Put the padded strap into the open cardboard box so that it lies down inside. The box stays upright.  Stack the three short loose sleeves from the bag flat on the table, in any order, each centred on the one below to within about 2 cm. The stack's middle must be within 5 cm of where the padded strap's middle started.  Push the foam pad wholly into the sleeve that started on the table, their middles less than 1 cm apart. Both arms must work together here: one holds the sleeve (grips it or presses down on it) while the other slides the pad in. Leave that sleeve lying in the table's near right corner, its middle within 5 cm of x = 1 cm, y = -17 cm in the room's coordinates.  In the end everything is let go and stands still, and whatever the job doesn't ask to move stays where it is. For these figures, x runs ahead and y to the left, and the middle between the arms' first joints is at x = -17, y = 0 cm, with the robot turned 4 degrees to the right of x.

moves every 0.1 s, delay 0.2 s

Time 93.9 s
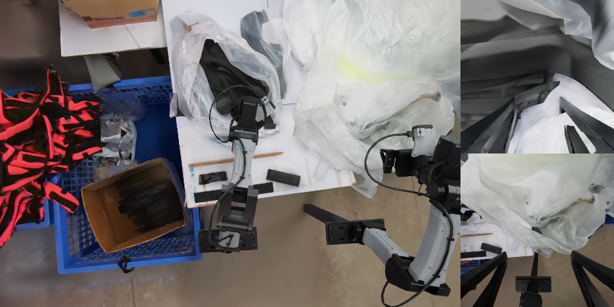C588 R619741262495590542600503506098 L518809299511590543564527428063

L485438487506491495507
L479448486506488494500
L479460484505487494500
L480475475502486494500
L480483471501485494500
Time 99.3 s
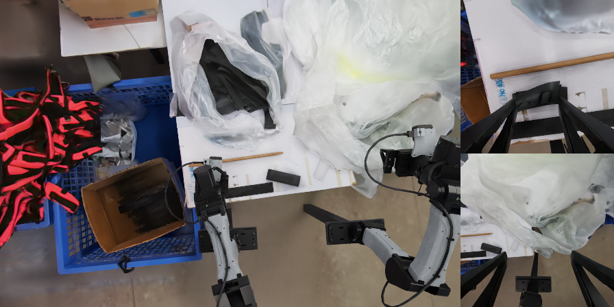C588 R619741262495590542600503506098 L485805243497594535600505496063

L504511491497503499500
L504510491497502499500
L504510491497502499500
L504510491497502499500
L503507493
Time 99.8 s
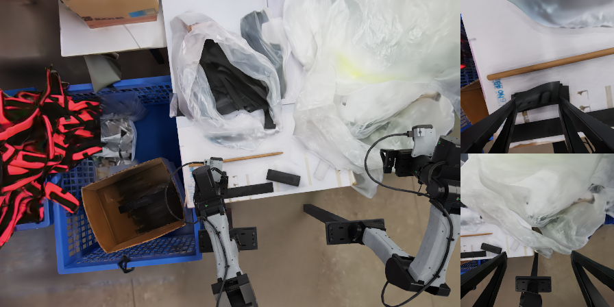C588 R619741262495590542600503506098 L485806242498594534600505493063

L502504496
L501502499
hold
hold
L500500500500500500514
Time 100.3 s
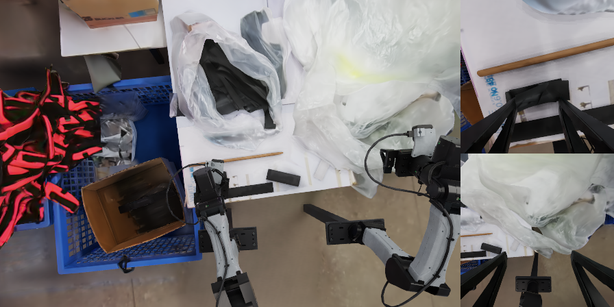C588 R619741262495590542600503506098 L486808240499595532600504491063

L500500500500500500514
L500500500500500500508
hold
hold
hold
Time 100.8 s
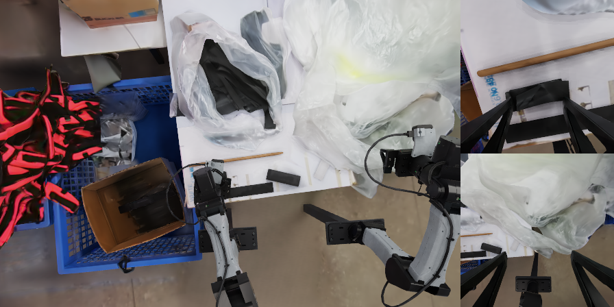C588 R619741262495590542600503506098 L486808240499595532600504491076

L500499500
L500497500
L500489500
L501481500
L503471504503504500500
L504463512506507500500
L512470513507514499500
L518478512507519498500
L524486509506523496500
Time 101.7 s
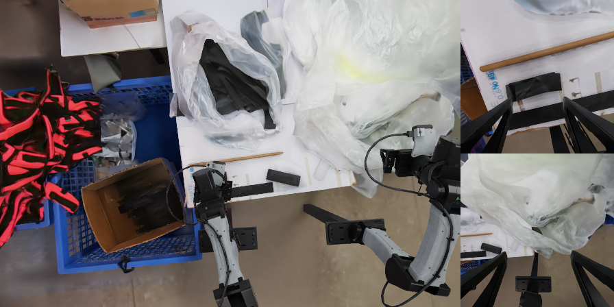C588 R619741262495590542600503506098 L488802239503595530599501487076

L528488510507526496500
L530489511507528495500
L531491510507529495500
L532492509506529494500
L532493509506529494500
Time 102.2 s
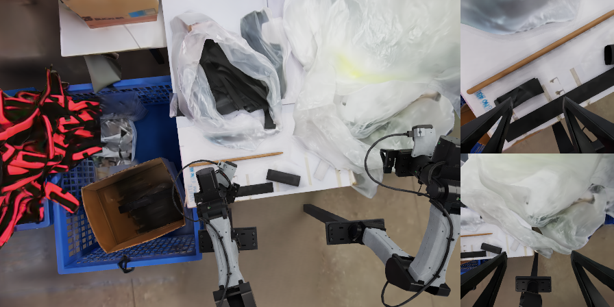C588 R619741262495590542600503506098 L497802240518593531591497459076

L532492509507529494500
L531491510508529494500
L531490512508529494500
L531490512508529494500
L531491512508529494500
